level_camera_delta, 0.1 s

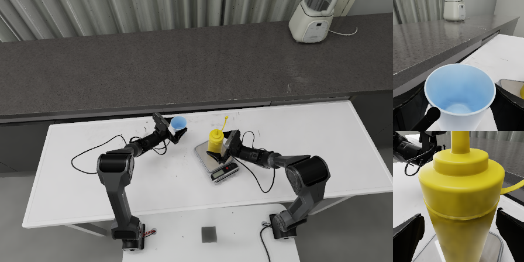R 71 886 464, -84 29 46, 49 0 87, 98. L -88 890 564, 75 21 63, 64 1 -77, 72. Camera 1018, -1 86 51, 100 1 0

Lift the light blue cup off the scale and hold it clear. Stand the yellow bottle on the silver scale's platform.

R500497501502482502501 L500500500500500500489
